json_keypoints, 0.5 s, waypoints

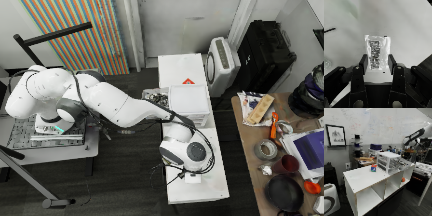R 690 -334 347, 1 0 -100, -77 -64 -1, 39. Camera 559 -516 1403, 2 45 -89, 100 -6 -1
{"arm": {"points": [688.5, -334.5, 466.6, 713.0, -315.0, 347.1, 667.6, -353.0, 346.2]}}

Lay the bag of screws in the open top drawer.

{"arm": {"points": [681.8, -331.6, 478.0, 689.1, -324.7, 358.0, 673.7, -337.8, 358.0]}}
